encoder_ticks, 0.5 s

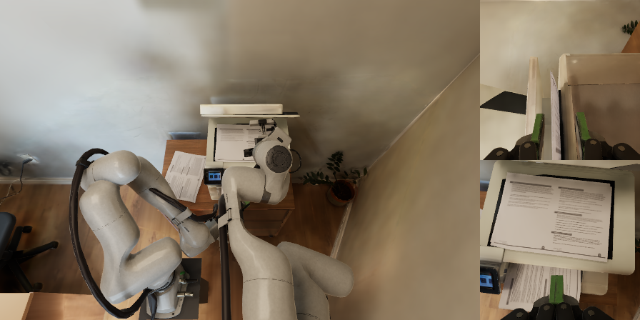R joints -21 -58 41 -153 44 135 -15, 417 -110 503, 57 8 -82, 14 -99 0, 0. L joints 33 52 -44 -164 -139 99 -48, 305 -75 211, 64 -77 -4, -5 1 -100, 36. Camera -85 -31 1348, 48 -1 -88, 0 -100 1
1807,1392,2513,303,2546,3587,1883,0,2426,2640,1547,183,464,3169,1501,36

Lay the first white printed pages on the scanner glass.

1810,1390,2513,303,2545,3587,1885,0,2380,2856,1516,185,307,2922,1698,35
